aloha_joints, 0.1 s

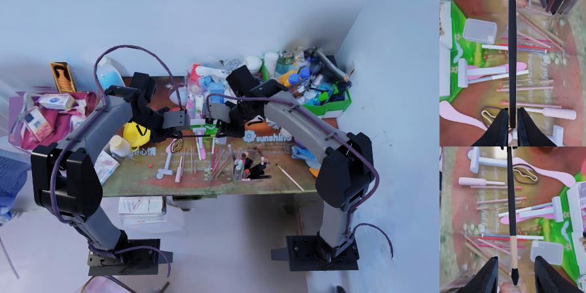R joints 33 115 101 -55 -28 -50, 346 7 169, 1 55 -83, 100 -4 -1, 28. L joints -13 106 84 -60 33 75, 344 138 148, -1 -56 -83, -100 0 1, 6. Camera -23 13 854, 42 -1 -91, -2 -100 0
[-0.220, 1.854, 1.464, -1.043, 0.577, 1.301, 0.07, 0.577, 2.016, 1.757, -0.961, -0.481, -0.869, 0.32]

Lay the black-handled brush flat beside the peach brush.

[-0.221, 1.855, 1.467, -1.045, 0.577, 1.299, 0.00, 0.585, 2.028, 1.769, -0.946, -0.505, -0.870, 0.32]
